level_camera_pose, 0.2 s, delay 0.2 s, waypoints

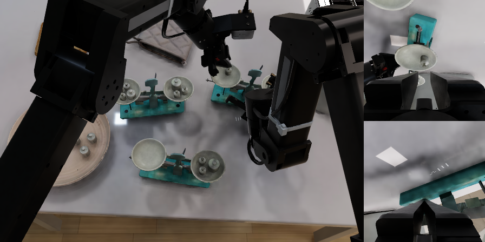R 193 680 408, 16 61 77, -86 -30 41, 0. L 104 578 461, 56 83 -1, -1 2 100, 19. Camera 711, 1 88 47, 100 -1 0
R548670352516561577414470541000 L526644365556583499499502600019

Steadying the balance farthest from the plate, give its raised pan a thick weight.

R549673350516565575413473542000 L493627361556583499499502600030
